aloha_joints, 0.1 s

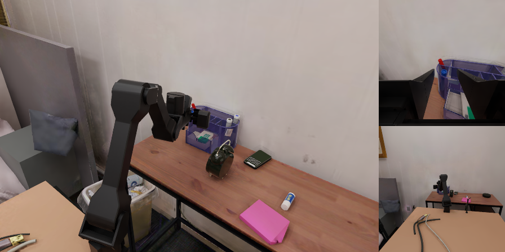R joints 18 124 61 52 -1 1, 539 179 134, 93 32 -18, 32 -95 -2, 46. Camera -196 -361 604, 69 51 -51, 60 -80 2
[0.317, 2.158, 1.064, 0.910, -0.009, 0.021, 0.54]

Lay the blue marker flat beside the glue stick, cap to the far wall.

[0.318, 2.158, 1.064, 0.910, -0.009, 0.021, 0.55]
